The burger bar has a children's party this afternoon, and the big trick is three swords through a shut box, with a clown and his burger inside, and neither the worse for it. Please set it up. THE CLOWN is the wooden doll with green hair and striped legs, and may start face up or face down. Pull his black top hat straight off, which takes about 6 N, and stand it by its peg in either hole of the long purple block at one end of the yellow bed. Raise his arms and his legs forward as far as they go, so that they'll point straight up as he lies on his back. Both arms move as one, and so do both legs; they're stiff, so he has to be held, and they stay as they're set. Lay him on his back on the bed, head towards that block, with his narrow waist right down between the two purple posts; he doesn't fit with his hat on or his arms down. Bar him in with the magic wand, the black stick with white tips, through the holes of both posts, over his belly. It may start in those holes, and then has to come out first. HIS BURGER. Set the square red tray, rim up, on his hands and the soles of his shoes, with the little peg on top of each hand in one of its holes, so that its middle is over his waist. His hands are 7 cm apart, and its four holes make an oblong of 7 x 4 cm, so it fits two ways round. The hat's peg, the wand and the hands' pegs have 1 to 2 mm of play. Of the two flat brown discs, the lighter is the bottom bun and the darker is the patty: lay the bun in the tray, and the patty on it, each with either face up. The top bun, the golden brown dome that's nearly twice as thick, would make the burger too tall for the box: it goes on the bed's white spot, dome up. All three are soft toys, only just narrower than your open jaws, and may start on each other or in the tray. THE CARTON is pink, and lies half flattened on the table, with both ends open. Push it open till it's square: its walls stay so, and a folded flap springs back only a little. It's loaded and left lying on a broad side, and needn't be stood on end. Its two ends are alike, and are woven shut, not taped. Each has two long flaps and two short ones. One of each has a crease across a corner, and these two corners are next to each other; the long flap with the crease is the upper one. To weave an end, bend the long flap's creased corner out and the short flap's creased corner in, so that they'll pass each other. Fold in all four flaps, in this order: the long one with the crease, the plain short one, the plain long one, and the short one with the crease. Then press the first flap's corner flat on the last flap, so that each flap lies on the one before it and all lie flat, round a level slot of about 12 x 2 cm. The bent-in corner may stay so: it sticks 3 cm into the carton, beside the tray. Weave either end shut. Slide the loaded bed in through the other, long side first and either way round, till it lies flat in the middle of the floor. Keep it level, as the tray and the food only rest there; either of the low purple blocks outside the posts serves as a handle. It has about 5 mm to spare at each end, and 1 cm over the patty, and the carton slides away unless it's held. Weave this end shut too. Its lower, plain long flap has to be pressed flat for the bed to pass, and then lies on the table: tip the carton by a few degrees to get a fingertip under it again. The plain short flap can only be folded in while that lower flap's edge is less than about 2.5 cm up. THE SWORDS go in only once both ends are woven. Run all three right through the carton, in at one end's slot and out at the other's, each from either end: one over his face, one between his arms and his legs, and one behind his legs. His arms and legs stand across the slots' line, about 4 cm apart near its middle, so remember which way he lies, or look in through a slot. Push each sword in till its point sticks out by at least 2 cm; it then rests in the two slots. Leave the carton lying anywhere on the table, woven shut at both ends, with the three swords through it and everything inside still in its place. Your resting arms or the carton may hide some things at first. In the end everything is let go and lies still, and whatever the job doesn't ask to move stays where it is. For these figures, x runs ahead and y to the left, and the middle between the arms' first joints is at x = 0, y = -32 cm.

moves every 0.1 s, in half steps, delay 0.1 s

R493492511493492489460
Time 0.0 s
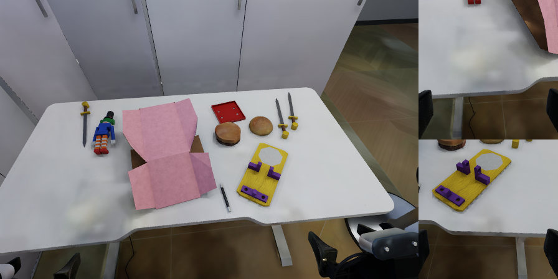C549 R562613286486556581599503515100 L423615273491560579600505507099

R486484521486484481460
R479476540476472470460
R473472556473466468460
R469476576471460467472
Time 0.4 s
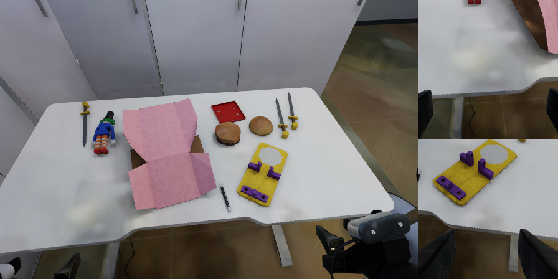C549 R559611290486569571596492527037 L423615273491560579600505507099

R468480588470454469489
R469492600472450474500
R471500610474446478500
R474520620471444482500
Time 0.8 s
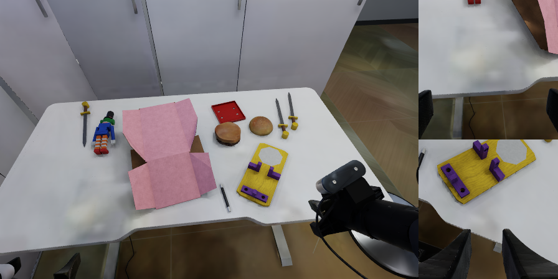C549 R555610302483581556586485549026 L423615273491560579600505507099

R479536629473446484500
R487558629475446490500
R491572628476448494500
R495576610480456498500
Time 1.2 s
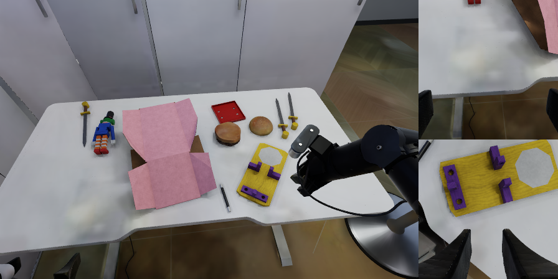C549 R552620325476592529563492577026 L423615273491560579600505507099

R498574592486462503500
R500558566492474503500
R502546550494480503500
R499526532498490502500
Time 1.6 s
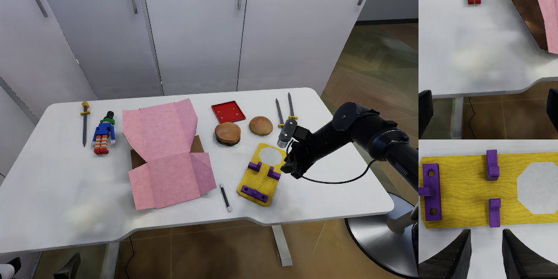C549 R552630335471594517549499587026 L423615273491560579600505507099

R500510520500494502500
R499502510
R499500508
R499500506
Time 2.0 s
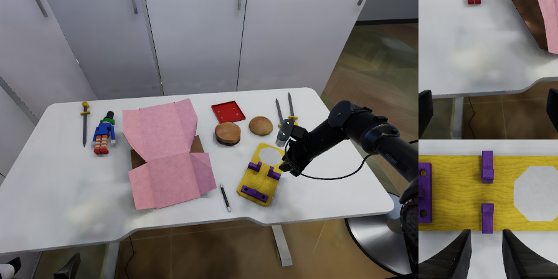C549 R552632338470594515546500589026 L423615273491560579600505507099

R499500506
R499500506
hold
hold
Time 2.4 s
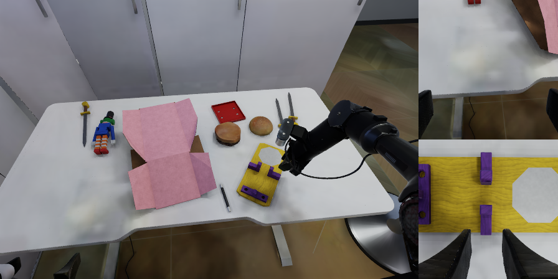C549 R552632338469594516546500589026 L423615273491560579600505507099

hold
hold
R504520496
R509540493
R511556491
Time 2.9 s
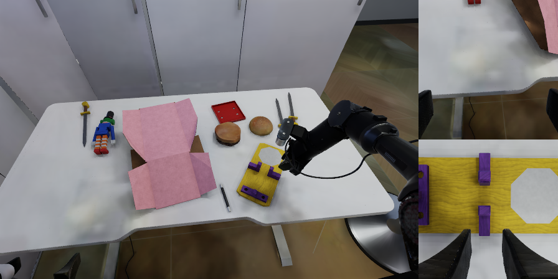C549 R552633339469594516546500589026 L423615273491560579600505507099

R511560489
R507542491
R503534492
R499534494
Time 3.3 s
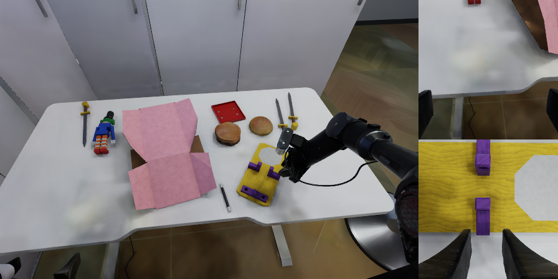C549 R554640338469594516546499589026 L423615273491560579600505507099

R497528494
R495526494
R493524493
R491526493
